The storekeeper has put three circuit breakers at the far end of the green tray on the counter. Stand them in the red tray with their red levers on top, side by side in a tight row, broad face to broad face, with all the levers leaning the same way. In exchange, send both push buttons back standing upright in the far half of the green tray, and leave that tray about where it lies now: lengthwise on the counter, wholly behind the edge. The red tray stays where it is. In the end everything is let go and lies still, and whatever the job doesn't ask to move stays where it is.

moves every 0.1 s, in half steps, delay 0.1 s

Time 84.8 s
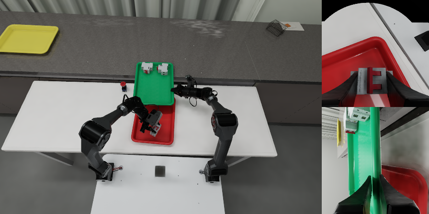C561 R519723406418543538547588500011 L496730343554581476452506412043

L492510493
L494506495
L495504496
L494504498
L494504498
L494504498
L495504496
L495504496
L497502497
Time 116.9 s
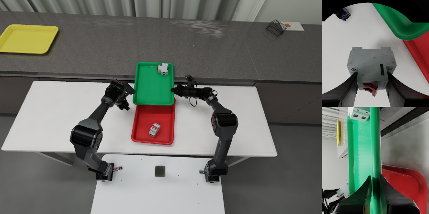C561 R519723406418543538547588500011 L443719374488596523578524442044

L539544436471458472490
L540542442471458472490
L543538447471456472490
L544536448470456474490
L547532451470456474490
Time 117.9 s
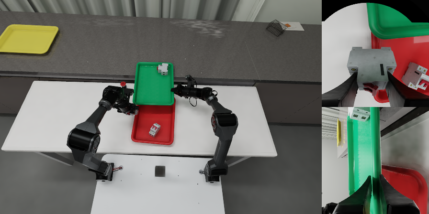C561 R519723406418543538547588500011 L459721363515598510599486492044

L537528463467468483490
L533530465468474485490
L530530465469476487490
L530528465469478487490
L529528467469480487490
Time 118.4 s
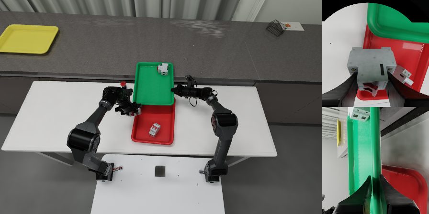C561 R519723406418543538547588500011 L464720362522597507597477512044

L527528468471480488490
L527528468469480490490
L523528470471486491490
L519528472474490493490
L516528472475494495490
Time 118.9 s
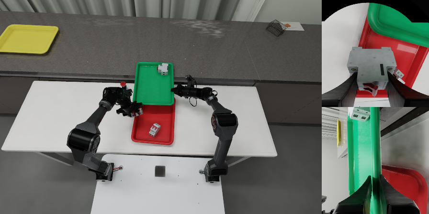C561 R519723406418543538547588500011 L466720361526597506594474521044

L515530471475496495490
L513530472477496496490
L513530472477498496490
L513530472477498496490
L513528472477498496490
L513528472477498496490
L513530472477498496490
L512528474477498496490
L512528474477498496490
L513528472477498496490
L500500500500500500490
hold
L503506497
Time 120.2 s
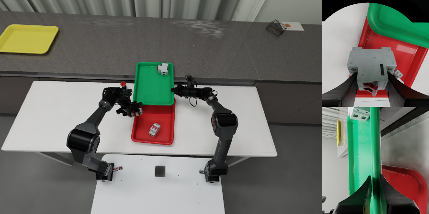C561 R519723406418543538547588500011 L465718362525596510594473520044

L508518491489500498490
L510524488484500497490
L510522488486498498490
L518524479480488493490
L535526462469466481490
L540528453463456476490
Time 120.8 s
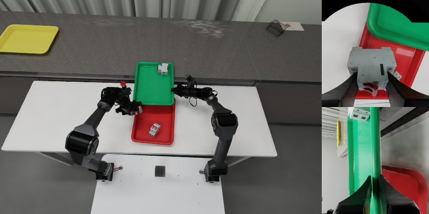C561 R519723406418543538547588500011 L466717362526596510593472524044

L534526461469466481490
L523520473478482489490
L517516483484492494490
L514516483485496495490
L514518483485496495490
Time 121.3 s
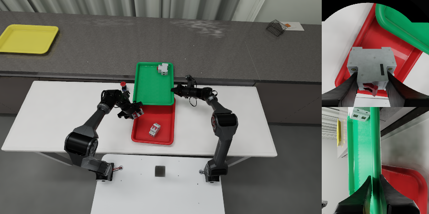C561 R519723406418543538547588500011 L468718359531595508587469539044

L516518482485498495490
L516518482485498495490
L514518483485498495490
L516518482485498495490
L516518482485498495490
L516518482485498495490
L516518482485498495490
L514518483485498495490
L513516485487498497490
L508514488489500498490
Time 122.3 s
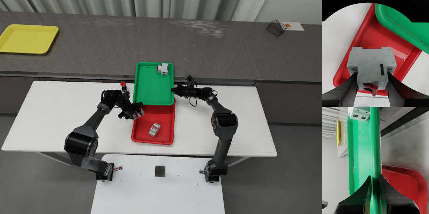C561 R519723406418543538547588500011 L470718358532594507586468540044

L505514488490500499490
L505514488490500499490
L503516490490500499490
L503514490490500499490
L503514490490500499490
L503514490490500499490
L503514490490500499490
L503514490490500499490
L502512491492500501490
L501508493494500500490
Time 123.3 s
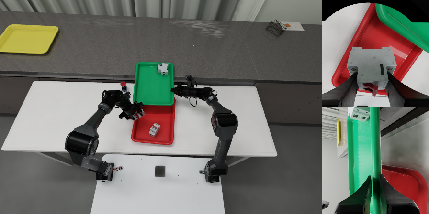C561 R519723406418543538547588500011 L470720357533594504586469541044

L501504496
L501502496
L501502496
L501502496
L501502496
L501502496
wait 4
L505500497494496498490
L511502496491490495490
L520504496484482491490
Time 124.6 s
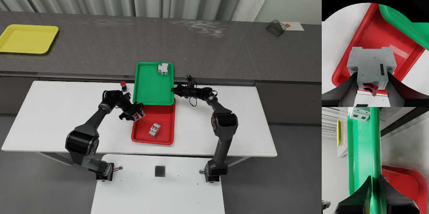C561 R519723406418543538547588500011 L471720357533594502584469544044

L525504492479476490490
L528504492474472488490
L529504491474470488490
L529506491471470488490
L529508491469470490490
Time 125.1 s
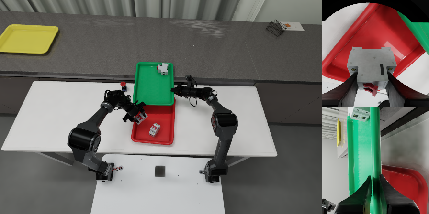C561 R519723406418543538547588500011 L476722356540592495572472564044

L526516488467472493490
L523520485466472494490
L520522483469476497490
L518520482471482496490
L514516480477488496490
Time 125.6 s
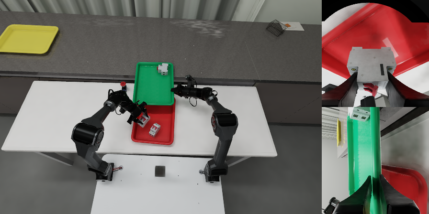C561 R519723406418543538547588500011 L480727355544589486557485581044

L510512482481492497490
L508510481484496497490
L511510481484498497490
L510510479484500497490
L510508479486500498490
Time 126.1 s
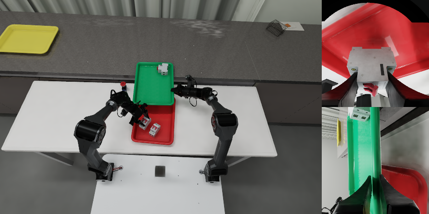C561 R519723406418543538547588500011 L481730354545587481553491584044

L508504481489500498490
L506498481491500498490
L503496484493502496490
L502496486493502496490
L502496486494502498490
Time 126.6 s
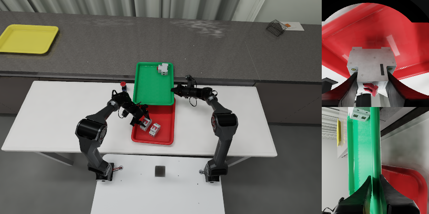C561 R519723406418543538547588500011 L482731353546586479553493585044

L502496486494502498490
L500494487494502498490
L500494487494502498490
L500494487494502498490
L500494487494502498490
L500494487494502498490
L500496487
L501496490
L500498494
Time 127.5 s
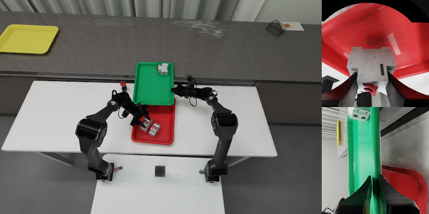C561 R519723406418543538547588500011 L482731352546586477553494585044

L498498496
L500498497
hold
L500498497
hold
L500498497
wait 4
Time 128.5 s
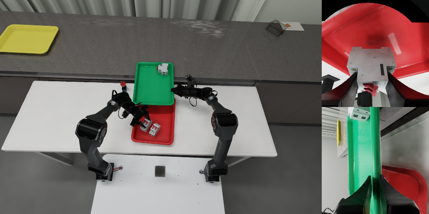C561 R519723406418543538547588500011 L483731351546585476553495584044

L506514502
L513524506499500502490
L512524508
L512528508
L509526508
L508522507
L509516502
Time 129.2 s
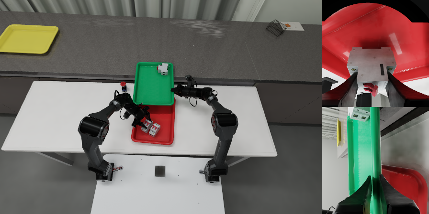C561 R519723406418543538547588500011 L484736352546585475553496585044

L511510499
L514508496
L514506496
L513506498
L511506499
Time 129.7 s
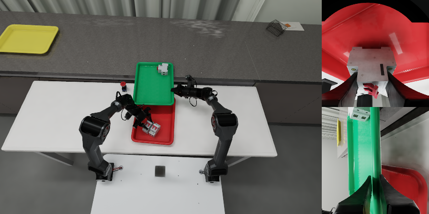C561 R519723406418543538547588500011 L486737351546585475554495584044

L508506499
L508504499
L508504499
L507504501
L507504501
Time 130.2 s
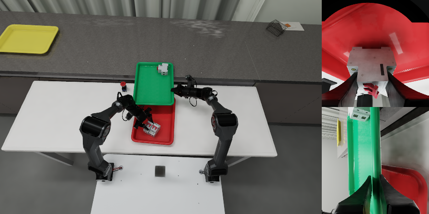C561 R519723406418543538547588500011 L487737350546585475554496584044

L506504500
L504504501
L504502501
L504502501
L504502501
L504502501
L504502501
L504502501
L504502501
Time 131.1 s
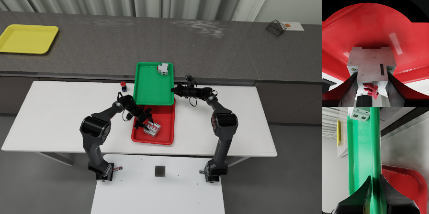C561 R519723406418543538547588500011 L487737350546585475554495584044

hold
hold
L502502501499498502521
L502500501500498503521
L502500501500498503518
hold
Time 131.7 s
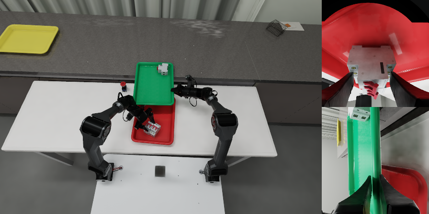C561 R519723406418543538547588500011 L488737350546585475553496585063

hold
hold
hold
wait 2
L489486509
L481472513504500501500
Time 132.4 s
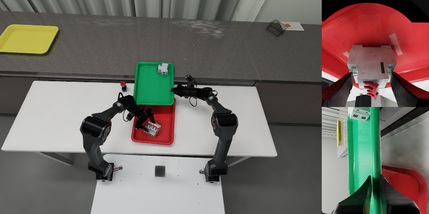C561 R519723406418543538547588500011 L488737351545586476553496585063

L475456513506498500500
L471446512506496500500
L477434515514494499500
L484426518523492501500
L494430537534492503500
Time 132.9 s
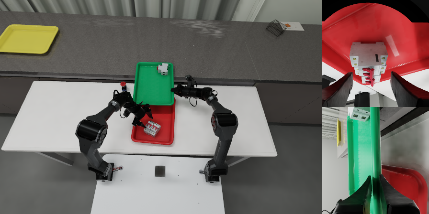C561 R519723406418543538547588500011 L484726354546588484551489585063

L500436558540494505500
L505456562537498506500
L507470556531500503500
L506478548526500504500
L506482542521500503500
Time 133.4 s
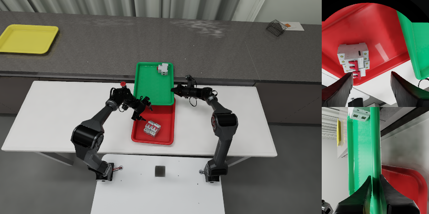C561 R519723406418543538547588500011 L484718361542591500552476582063

L504486538520498501500
L502492531516498500500
L502492531516498500500
L505490534516498500500
L506488536518498500500
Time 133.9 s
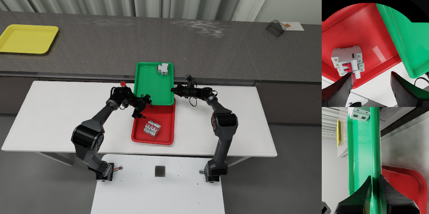C561 R519723406418543538547588500011 L485716364541591505554471579063

L504488538517498502500
L504492532516498500500
L502494528513498500500
L503498524510498501500
L502498523508498499500
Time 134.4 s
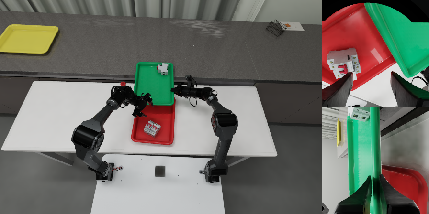C561 R519723406418543538547588500011 L485715366540591508554469578063

L502498523508498499500
L502498523508498499500
L502498523508498499500
L502498523508498499500
L501500520508498499500
L500500521508498499500
L501500520508498499500
L501500520508498499500
L501500520508498499500
L501500520508498499500
L501500520508498499500
L501500517507498498500
L500500513
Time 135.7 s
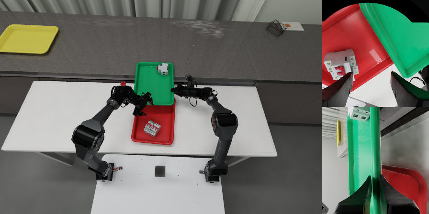C561 R519723406418543538547588500011 L486715368541591511553467578063

L499500507
L499500504
L499500504
L499500504
L499500504
hold
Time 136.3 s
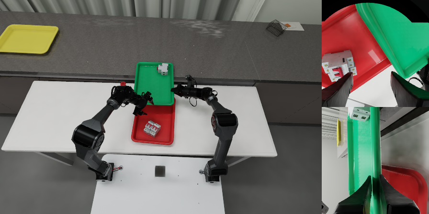C561 R519723406418543538547588500011 L486715368541591512553466577063

hold
L501494514506500502500
L503490527513502506500
L506480545525506508500
L511474557532508512500
L515470566538512514500
L515470571541512517500
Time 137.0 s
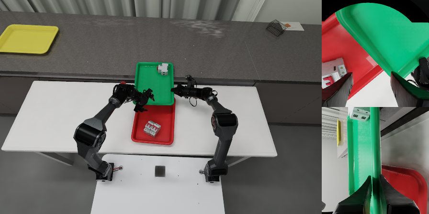C561 R519723406418543538547588500011 L487712378536590524560458568063

L514474573541514520500
L511474573541516522500
L508478552531512516500
L506478548528512516500
L506476548528512516500
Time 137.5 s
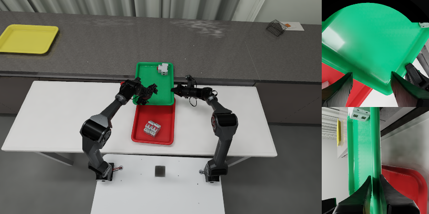C561 R519723406418543538547588500011 L489712387528589536569455556063

L508474549531512516500
L506474545529510515500
L504472541526510512500
L504472535525508511500
L504470532523508510500
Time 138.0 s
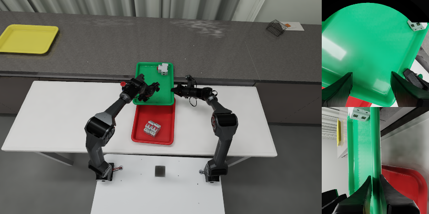C561 R519723406418543538547588500011 L490713393523587543577457547063

L505468528522508508500
L504468530522508508500
L505468531525508508500
L505466528523508507500
L503466524520506504500
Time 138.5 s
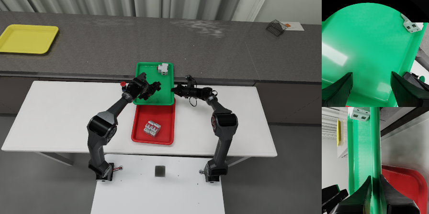C561 R519723406418543538547588500011 L491713396520586547581458542063

L501466517516504503500
L500464516516504503500
L500464516516504503500
L500466513514504502500
L501468511514504502500
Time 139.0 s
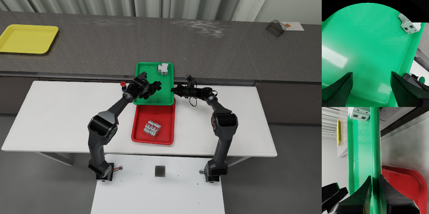C561 R519723406418543538547588500011 L491713397520586548581458541063

L501468511514502502500
L500468513514502502500
L500468513514502502500
L500468513514502502500
L500468513513502500500
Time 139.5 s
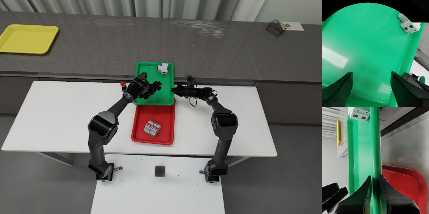C561 R519723406418543538547588500011 L491713397520586548581458541063

L501468511513502500500
L500468513513502500500
L501466511513502500500
L501466517516504503500
L500466521519506506500
L501468520519506506500
L501466517517504504500
L501464517517504502500
L501464514516504500500
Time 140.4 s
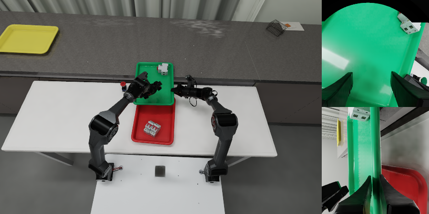C561 R519723406418543538547588500011 L491714398519585549583460539063

L501464514516504500500
L501464514516504500500
L500464516516502500500
L501464514516502500500
L501464514516502500500
L501464514516502500500
L501464514516504500500
L501464514516504500500
L500464513516502500500
L500464513516502500500
L500464513516502500500
L500466513514502502500
L500466513514502502500
L500468513513502500500
L498470511511500499500
L498470511511500499500
L498468511513500500500
L498468511513500500500
L498468511513500500500
L498468511513502500500
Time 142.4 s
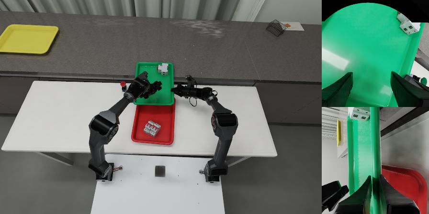C561 R519723406418543538547588500011 L492714398519585549582459539063

L498468511513502500500
L498468511513502500500
L498468511513502500500
L498468511513502500500
L498468511513502500500
L498468511513502500500
L498468511513502500500
L498468511513502500500
L498472509511500499500
L500476506507500498500
L500482503
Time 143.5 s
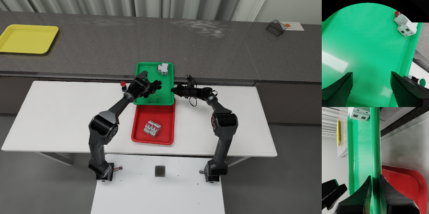C561 R519723406418543538547588500011 L491712400519584552583458537063

L502484501
L500486500
L500484500
L500486500
L500486500
L500486500
L500486500
L500486500
L500488500
L502492501
L502496501
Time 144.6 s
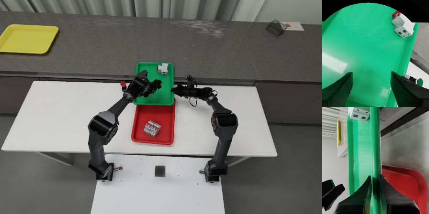C561 R519723406418543538547588500011 L491710400519583553583458537063

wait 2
L504496511508504507500
L507492522514508512500
L511494536521514518500
L513502546523516525500
L515512553525518529500
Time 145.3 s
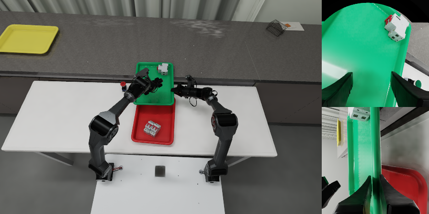C561 R519723406418543538547588500011 L493708404517578560587460528063

L516514556527518533500
L516510556528518535500
L518506555528518535500
L520504554528518535500
L518502550527518533500
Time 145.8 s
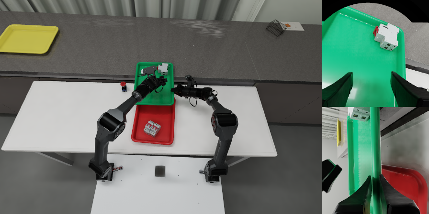C561 R519723406418543538547588500011 L497710416509568572597477509063

L513502537522514527500
L511500530519512524500
L511498528517510520500
L510496525514508517500
L507494522513508516500
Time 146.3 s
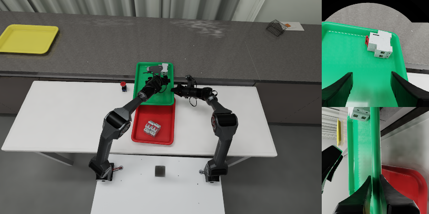C561 R519723406418543538547588500011 L500711421507562578599489500063

L503494515510506513500
L504494514511506512500
L504494514511504512500
L508494515511504512500
L505494512509504511500
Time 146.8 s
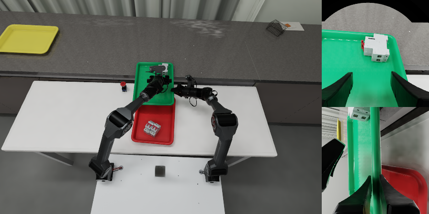C561 R519723406418543538547588500011 L502712423507559581600494496063

L501492508506502508500
L496492505505500507500
L493490505503500505500
L493492505503500505500
L495492503503500505500
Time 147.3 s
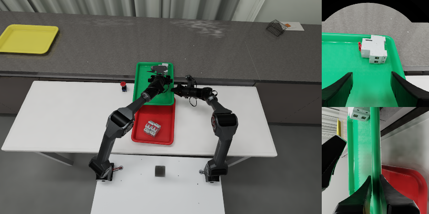C561 R519723406418543538547588500011 L503712424507557582600495495063

L492494503
L492492503
L493492502
L493492502
L493494502
L493492502
L493492502
L493492502
L499494510506502508500
L505496515509504511500
L510498516511504512500
L511500515511504509500
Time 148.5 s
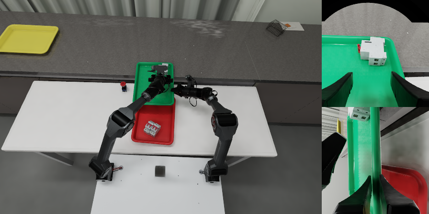C561 R519723406418543538547588500011 L504712426507556583600498493063

L511500512508504507500
L511498512507502504500
L511496512507502504500
L509496511507502504500
L503494508506502502500
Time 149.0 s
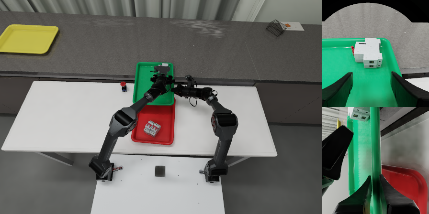C561 R519723406418543538547588500011 L507715428508553584600500490063

L499492504
L496488505
L495490503
L493490502
L493490502
L493490502
L493490502
L493490502
L493490502
L493490502
L493490502
L493492502
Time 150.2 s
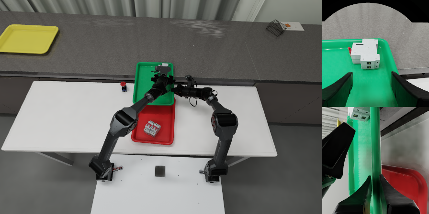C561 R519723406418543538547588500011 L507714429509552585599500489063

L494492500
L494492500
L494494500
L494494500
L494494500
L494494500
L494494500
L494494500
L497496500
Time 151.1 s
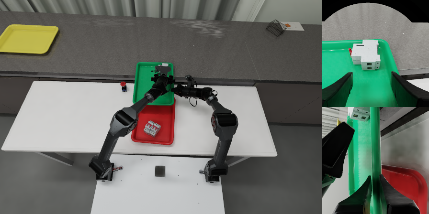C561 R519723406418543538547588500011 L507714429509552585599501489063

L497496500
L497496500
L497496500
L496496499
L497504516
L500512531
L502520541
L499530538
L494530534497496500500
L493520520
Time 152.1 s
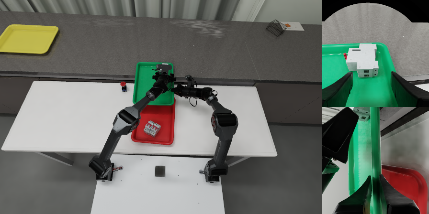C561 R519723406418543538547588500011 L509717435509551586599500489063

L496512517
L497508516
L496508517
L496512517
L494508513
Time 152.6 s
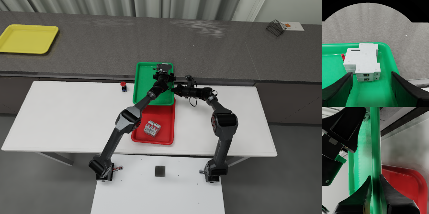C561 R519723406418543538547588500011 L509719438509551586599500490063

L497508513
L495506515
L495504512
L496502507
L496498505
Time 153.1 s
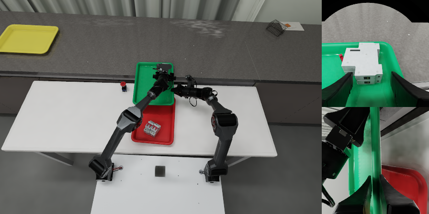C561 R519723406418543538547588500011 L509721440508551585600501490063

L497494503
L497494503
L497496503
L497496503
L497496503
